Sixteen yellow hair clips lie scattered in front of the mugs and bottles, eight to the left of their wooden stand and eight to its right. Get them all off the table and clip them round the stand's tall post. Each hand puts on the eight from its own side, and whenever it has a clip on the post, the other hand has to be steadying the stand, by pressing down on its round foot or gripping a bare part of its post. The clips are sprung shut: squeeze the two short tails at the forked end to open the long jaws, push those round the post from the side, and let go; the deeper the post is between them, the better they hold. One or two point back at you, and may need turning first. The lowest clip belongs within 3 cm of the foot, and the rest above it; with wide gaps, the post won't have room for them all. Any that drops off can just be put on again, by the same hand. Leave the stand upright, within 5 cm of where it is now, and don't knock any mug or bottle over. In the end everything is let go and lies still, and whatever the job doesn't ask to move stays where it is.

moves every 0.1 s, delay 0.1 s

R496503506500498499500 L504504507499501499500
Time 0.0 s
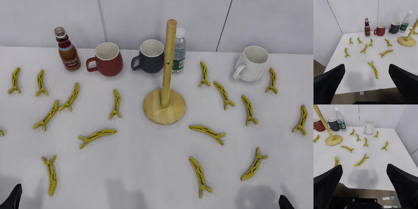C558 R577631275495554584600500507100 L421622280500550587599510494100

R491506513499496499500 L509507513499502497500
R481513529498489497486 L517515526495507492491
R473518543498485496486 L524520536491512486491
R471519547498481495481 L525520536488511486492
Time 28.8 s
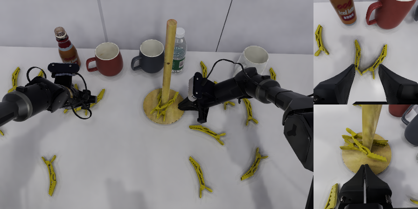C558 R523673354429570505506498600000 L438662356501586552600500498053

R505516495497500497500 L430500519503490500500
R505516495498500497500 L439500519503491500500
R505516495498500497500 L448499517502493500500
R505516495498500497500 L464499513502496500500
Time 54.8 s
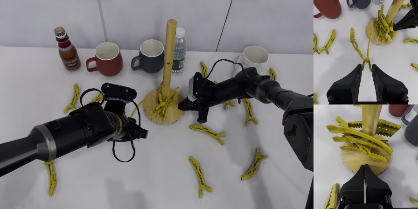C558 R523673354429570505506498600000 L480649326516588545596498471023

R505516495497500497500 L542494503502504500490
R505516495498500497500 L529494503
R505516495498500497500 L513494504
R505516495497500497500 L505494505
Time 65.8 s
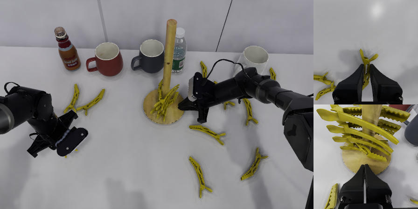C558 R523673354429570505506498600000 L439666321501600499439500420012

R505516495498500497500
R505516495498500497500
R505516495497500497500
R505516495497500497500 L500508499
R505516495498500497500 L500517499
R505516495498500497500 L500519499
R505516495497500497500 L499518499
R505516495497500497500 L499511499
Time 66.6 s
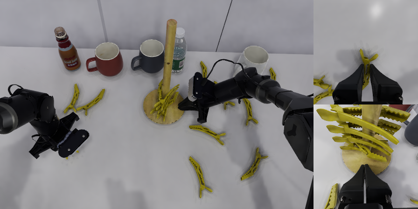C558 R523673354429570505506498600000 L439669321500600499439499421012

R505516495498500497500 L499507498
R505516495498500497500 L499504497
R505516495497500497500 L499504497
R505516496497500497500 L499504497
R505516495498500497500 L499503497
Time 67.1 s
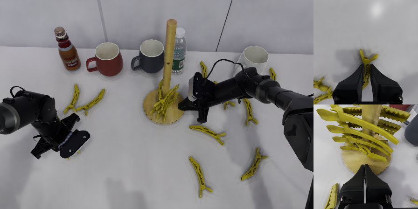C558 R523673354429570505506498600000 L439671322500600499439500421012

R505516495498500497500 L499502498499499500522
R505516495498500497500 L499501499500499500522
R505516495497500497500 L499491499500500500516
R506516496498500497500 L500481500
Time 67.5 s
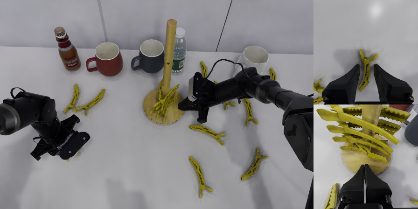C558 R523673354429570505506498600000 L439672321500600498439499421031

R506516495497500497500 L500480501502494498500
R505516495497500497500 L500483501503487497500
R505516495497500497500 L502487501505472494505
R505516495498500497500 L504488499507458491505
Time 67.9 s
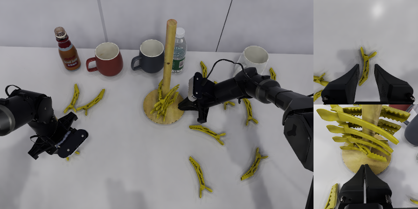C558 R523673354429570505506498600000 L438667321501600500444501417034

R505516495498500497500 L507490498509448488506
R505516495497500497500 L508491498510443487500
R505516495498500497500 L508492499511442487505
R505516495498500497500 L507493499511441487500
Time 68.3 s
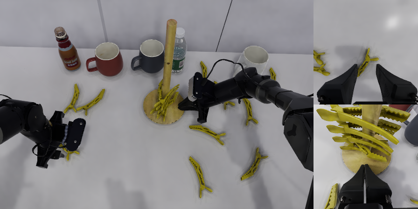C558 R523673354429570505506498600000 L438665319508599511494511401041

R505516495497500497500 L508493500511445487505
R505516495497500497500 L507494500510449488500
R505516495498500497500 L506494500510454490500
R505516495498500497500 L505494501509456490500
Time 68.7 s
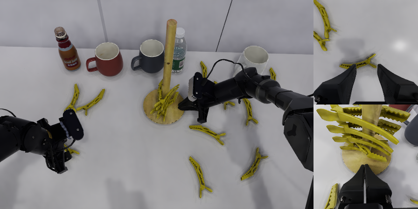C558 R523673354429570505506498600000 L439664317508596526553518417046

R505516495497500497500 L505494501509459491500
R505516495497500497500 L505494501509460491500
R505516495497500497500 L505494500508462491506
R505516495498500497500 L505494500508462491506
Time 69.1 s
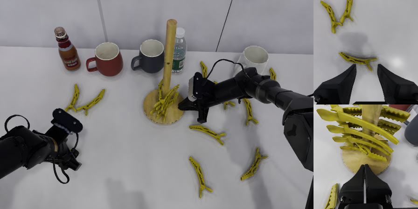C558 R523673354429570505506498600000 L439664316502594534582518446047

R505516495498500497500 L505495500508462491505
R505516495497500497500 L503495498508460491500
R506516496497500497500 L502496497508458491500
R506516496498500497500 L502497496508456492500
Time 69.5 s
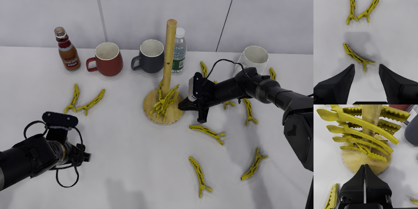C558 R523673354429570505506498600000 L441663314494590542599511492054

R505516495498500497500 L502498495507458493500
R505516495497500497500 L502498496507461493500
R505516495498500497500 L502496500506470494500
R505516495498500497500 L502495501505478496500
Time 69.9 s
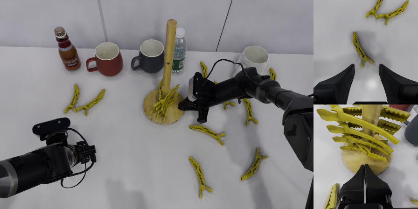C558 R523673354429570505506498600000 L442664311482589543594502535054

R505516495497500497500 L502495502503488498500
R505516495497500497500 L502495503502494500500
R505516495498500497500 L501495503502498500500
R505516495498500497500 L501496503
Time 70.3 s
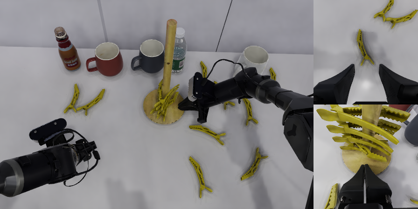C558 R523673354429570505506498600000 L442664310478588542588499548054

R505516495498500497500 L501496503
R505516495497500497500 L501496503
R505516495497500497500 L501496503
R505516495497500497500 L501497502
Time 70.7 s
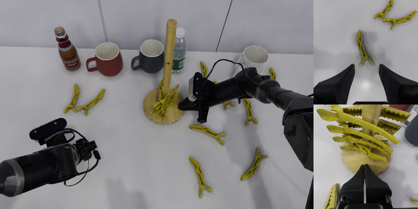C558 R523673354429570505506498600000 L442664310478588542588499548054

R505516495498500497500 L501498501
R505516495498500497500
R505516495497500497500
R505516495497500497500
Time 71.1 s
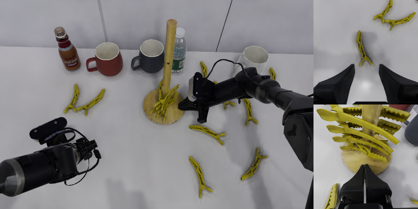C558 R523673354429570505506498600000 L442663311478588543588499548054

R505516495497500497500
R505516495498500497500 L498510503
R505516495498500497500 L495521506
R505516495497500497500 L495525507
R506516496498500497500 L496524504
R506516496498500497500 L497516501
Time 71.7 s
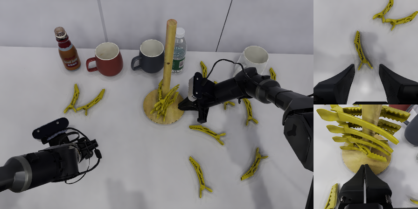C558 R523673354429570505506498600000 L442667313478587544588498548054

R505516495498500497500 L496510498
R505516495497500497500 L497507497
R505516495497500497500 L497506496
R505516495498500497500 L497506496
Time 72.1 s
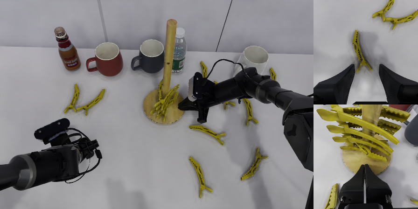C558 R523673354429570505506498600000 L442669314478587545588497548054

R505516495498500497500 L497506496
R505516495498500497500 L497505497
R505516495498500497500 L498503498
R505516496498500497500 L499501499500501500460
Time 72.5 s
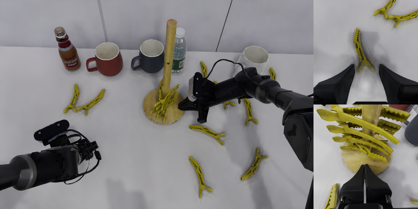C558 R523673354429570505506498600000 L441670313478587543588498548054

R505516496498500497500 L500500500500501500460
R505516495497500497500 L500491500500501500460
R505516495497500497500 L501483500500501500476
R505516495498500497500 L512472502500506500477
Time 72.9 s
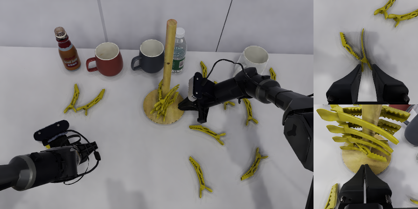C558 R523673354429570505506498600000 L441670313479587544588498547024

R505516495498500497500 L524463504500510500477
R505516495497500497500 L545460506500518500490
R506516496498500497500 L560460506500523500490
R506516496497500497500 L570463507500528499490
